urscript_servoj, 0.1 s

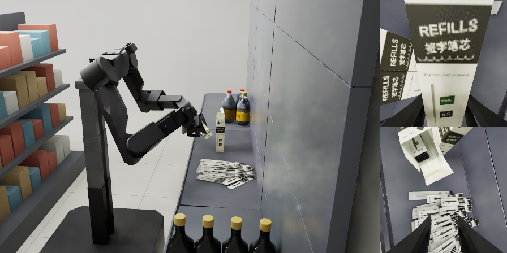R joints -34 27 50 -106 -14 28 56, 435 -30 168, 57 46 -68, 82 -19 55, 36. L joints 12 -35 -22 102 -4 -41 -35, 435 195 94, 65 -33 -68, -76 -28 -59, 46. Camera 558 -1766 840, -10 93 -34, 99 10 0
servoj([-0.5894, 0.4787, 0.8652, -1.8485, -0.2480, 0.4889, 0.9687]) # right
rq_move(163) # right
servoj([0.2085, -0.6046, -0.3810, 1.7769, -0.0732, -0.7145, -0.6129]) # left
rq_move(137) # left

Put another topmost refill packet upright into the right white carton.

servoj([-0.4001, 0.4997, 0.7176, -1.8687, -0.1888, 0.2528, 0.9063]) # right
rq_move(161) # right
rq_move(149) # left
